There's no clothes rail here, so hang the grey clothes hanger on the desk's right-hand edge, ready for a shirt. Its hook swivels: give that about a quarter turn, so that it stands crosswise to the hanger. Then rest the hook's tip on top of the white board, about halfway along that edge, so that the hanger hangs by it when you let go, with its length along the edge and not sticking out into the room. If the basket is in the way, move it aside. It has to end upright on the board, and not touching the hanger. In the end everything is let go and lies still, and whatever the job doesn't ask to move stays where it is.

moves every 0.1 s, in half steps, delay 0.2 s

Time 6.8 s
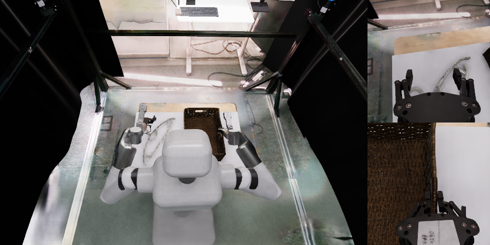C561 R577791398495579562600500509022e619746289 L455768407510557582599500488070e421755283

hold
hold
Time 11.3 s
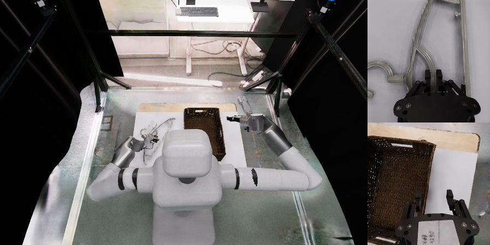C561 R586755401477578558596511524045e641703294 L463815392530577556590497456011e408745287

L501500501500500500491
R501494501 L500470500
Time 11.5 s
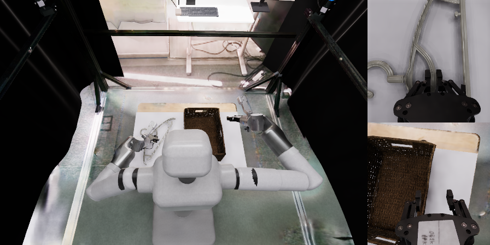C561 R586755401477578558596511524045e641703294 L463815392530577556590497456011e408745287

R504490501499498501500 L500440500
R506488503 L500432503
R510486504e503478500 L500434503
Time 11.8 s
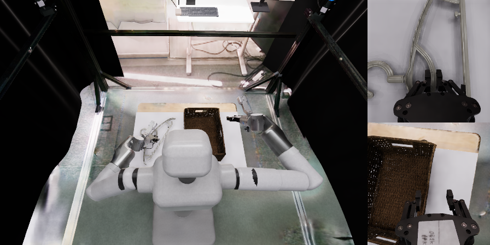C561 R585755400476578557596512525045e641702294 L463810392530578556590497456011e407744286

R508486503499498501500e503478500 L500430500
R510488504 L500434503
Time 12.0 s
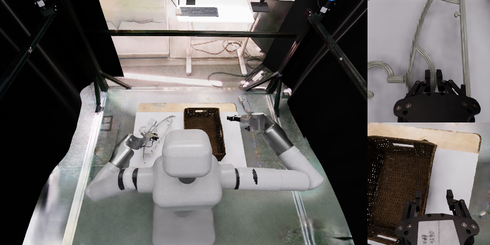C561 R586754400475578557596512525045e641701294 L463806392530577556590497456011e406743286

R510488504 L500432503
R508484503500498500500 L500428503
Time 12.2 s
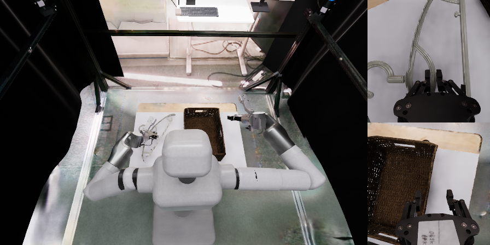C561 R586753400474578557596513526045e642699294 L463799392530577556590497456011e406742286

R508486503 L501432507
R510484504499498501500e500488500 L510436507507504501491e484482518
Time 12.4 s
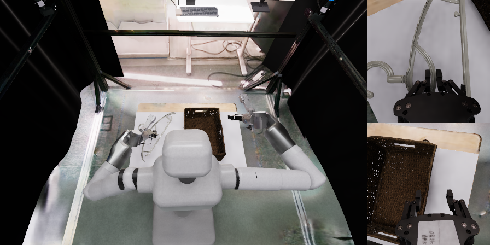C561 R587751400474579556596513526045e642699294 L463793392530578555590497456011e405742286

R508482503e501480501 L520432509510508504491e480476525
R514478506499498501500 L532440510514514511491
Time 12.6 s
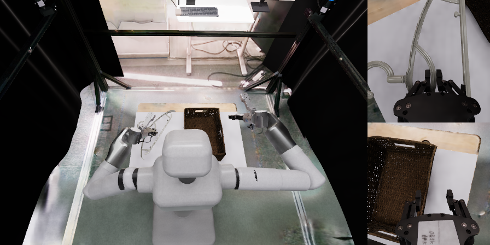C561 R587750401473579555595513527045e642699294 L464787392530577556590497456011e405741288

R511480503497496503500 L548454512518518513491
R514478506 L562470512523522514491e488482540
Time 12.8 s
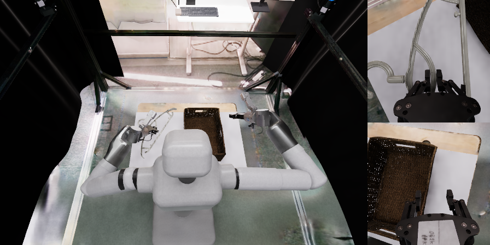C561 R588748401471579554595515529045e642697295 L466779393530576558588503452011e403739291

R514476506499498501500 L569476513524526516491e488480545
R511476506499496501500 L565480512524526519491
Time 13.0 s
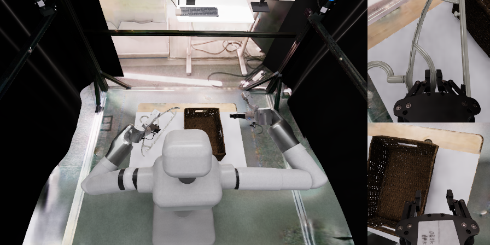C561 R588747401470579553594516529045e642697295 L471777394530573561585509448011e402739293

R514474506500496500500 L568480512525526517491
R513474504499496501500 L572480510524526516491
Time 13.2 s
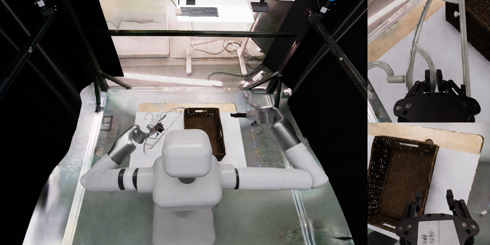C561 R589745401469580552594517531045e642695295 L477775396530570565579519442011e402737298

R511474506 L572480510523526517491
R516476507499498501500 L573478512524526516491
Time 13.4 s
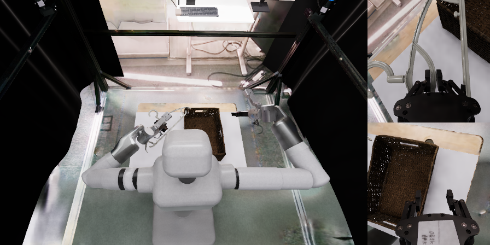C561 R590742401467580550593518533045e642693295 L485773397532565569570532436011e403737303

R513476504 L571480512524526516491e512488555
R517476506499498499500 L569482513523526517491e514486557
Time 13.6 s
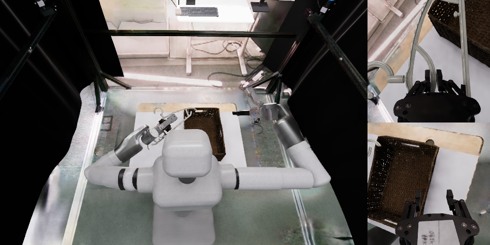C561 R591741401466580550592519533045e642692295 L490771398534562571564540434011e404737306

R510476504499496501500e497470503 L568480515524526519491
R514476506499496501500 L569480513525526517491
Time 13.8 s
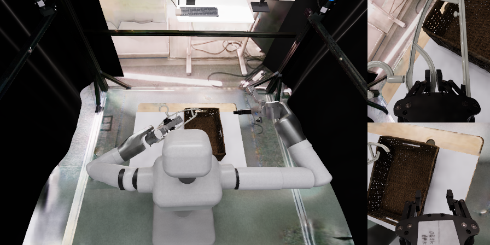C561 R592739401465580548592520534045e642690296 L497769400537558572555549432011e405736312

R516478504 L568482512525526517491
R516478504497498500500 L568484512523526517491
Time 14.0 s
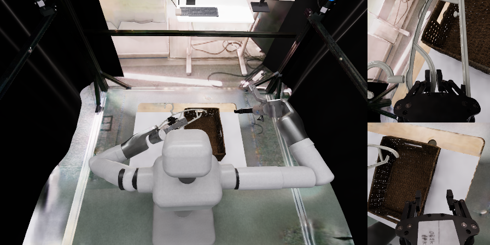C561 R592736401463580547591521536045e641687296 L503767401540554574546558433011e407735317

R510476504e491450503 L569482513523526517491
R514476506499498501500 L568480515525526517491
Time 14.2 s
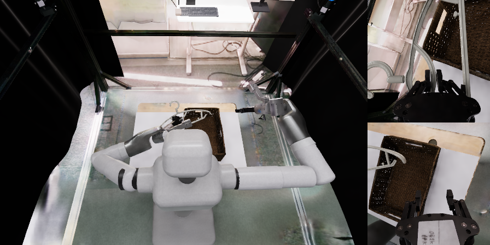C561 R593735401462580546591522536045e641684296 L510766402543551575536567434011e409734322

R514478503499496501500 L568482515525526517491
R516478504499498501500 L566482513524524519491
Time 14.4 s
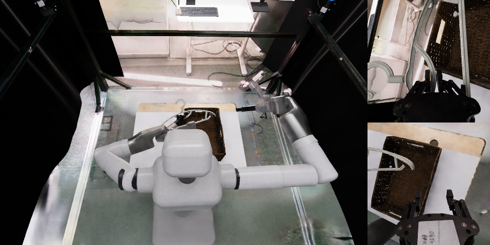C561 R594732402461580545590523537045e641680296 L517764404547547575525574438011e412732327

R513478504497498500500e487450504 L566482513524524519491
R513478504497498500500e484446504 L569480513525526517491
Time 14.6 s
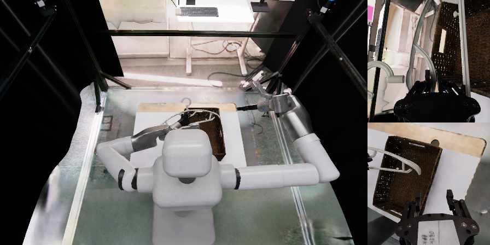C561 R595730402459580544589524539045e640677297 L523762405550544575515581443011e415730332

R517480503497498500500 L566482513524526519491
R516478504499496501500 L566482513524524519491
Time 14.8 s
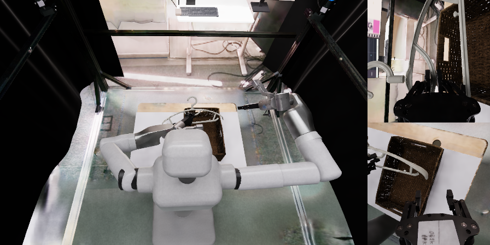C561 R595728402458580542588525539045e639673297 L530761406554540574505586449011e418728337

R514478503 L568480515525524517491
R513478504497498500500 L566482513525526517491
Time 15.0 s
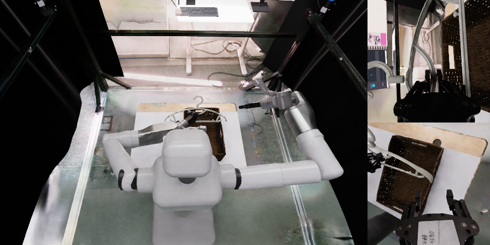C561 R596726402457580541588526540045e638670298 L537759408558538572495590457011e422725342

R511478503499496501500e489474508 L565482515524526519491
R513478504499496501500 L565482515524524519491
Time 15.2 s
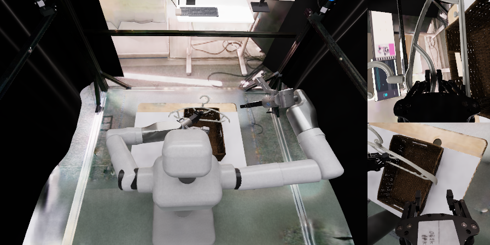C561 R597724402456581540587527541045e637668298 L543757409562535570486593466011e426722346

R514480503 L566480513525524517491
R514478506497498500500 L566482513525524517491
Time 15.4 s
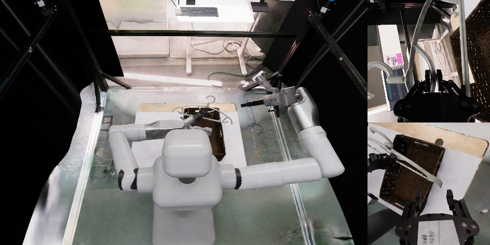C561 R598722402454580538586528543045e636666299 L550756410566534567477594475011e430719350

R510476504 L565482515524524519491
R513478504499498501500 L565480515524524519491
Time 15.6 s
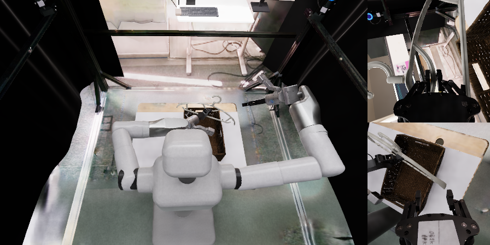C561 R599720402454580537585529543045e635664299 L557754411570532564470594486011e434715353

R511478503497496503500 L565480515525524517491
R511480506 L559482515523522517491
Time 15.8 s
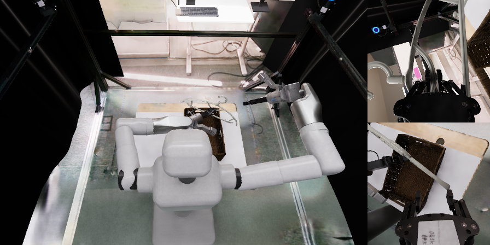C561 R600718403453581536585530544045e634662300 L563752412573532560463593497011e439712356

R510482507500498500500e500502508 L551486512520518514491
R508486503e501506507 L541486510517516511491e534490506
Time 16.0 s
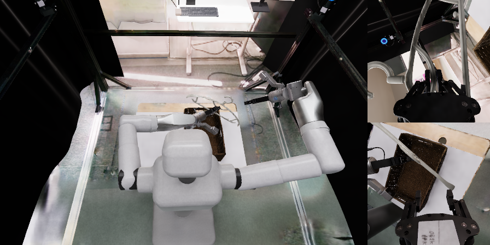C561 R601716403451581534584532545045e633661301 L570751414577531556457590508011e444708358

R503490503 L523494506508510506491e518502502
R504492501499500501500 L518492507506506503491
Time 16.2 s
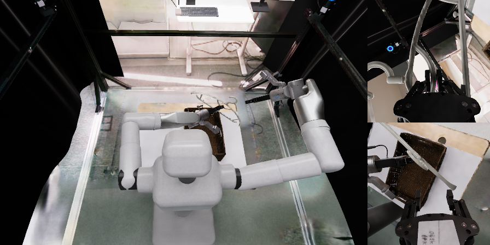C561 R601715403451581533583531546045e633661302 L574749415579531553454587517011e448706359

R506490503 L521494504507506504491
R507492504 L523492503508508506491
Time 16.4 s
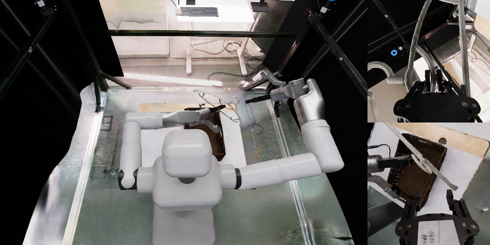C561 R601714403450580533583532546045e633661302 L576749415579531552453586520011e450706359

R504492501e504508504 L517494503507506504491
R503492503500498500500e504510504 L516494504506506503491
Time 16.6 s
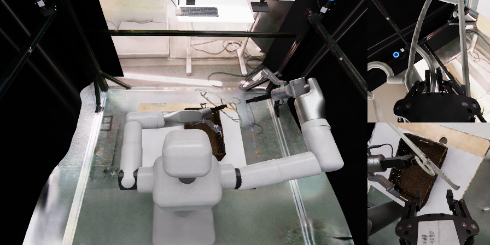C561 R602713403450580532583533546045e633660303 L579748416580532551452584524011e452705360

R501492501 L516496502504506504491
R503494503 L514496503506506506491
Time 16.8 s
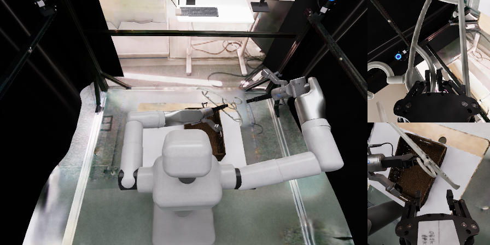C561 R602713403451581532583532546045e633660303 L580748416581532550451583527011e454705360

R503494503 L514496503506504503491e510506499
R503496503 L508496503e504510499
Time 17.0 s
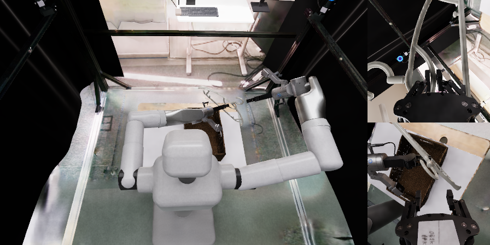C561 R602712403450581532582533546045e633661304 L582747416581532549450582529011e455704360

R501496501
hold
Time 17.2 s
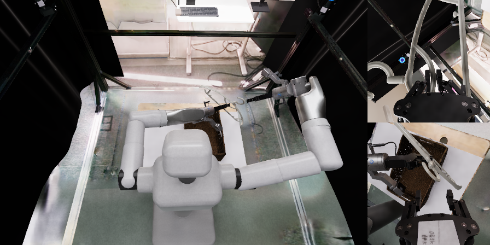C561 R602712403450581532582533546045e633661304 L583747417582532548450581531011e456704360

hold
hold
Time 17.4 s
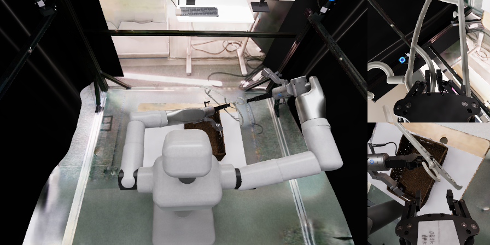C561 R602712403450581532582533546045e633661304 L583747417582532548450581531011e456705360

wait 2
R496506504507486496500
R491512508514472492500
R490516510514468489495
R490516510514470489495
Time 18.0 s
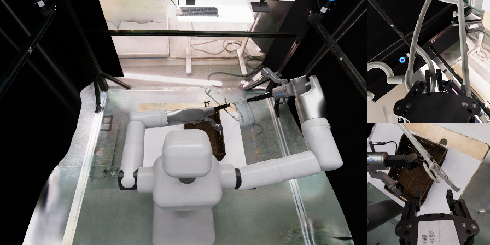C561 R602712404449580532580529553045e633660304 L583747417582532548450581531011e456705360

R487516510514470489493e507522518
R487518510514468492500e510528518
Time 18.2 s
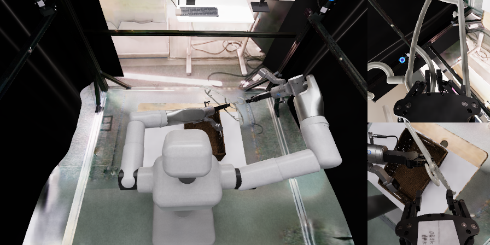C561 R601713405449581530574523563043e632660306 L583747417582532548450581531011e456705360

R484516513516468493495
R489518511514470492500
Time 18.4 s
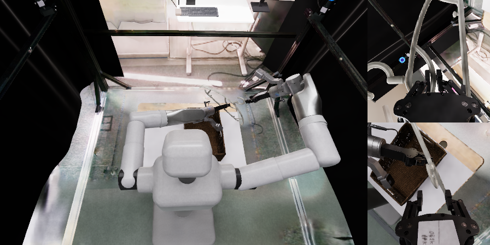C561 R599715406449581529565514575038e633662308 L583747417582532548450581531011e456705360

R487516510516468490495
R487518510514468489500
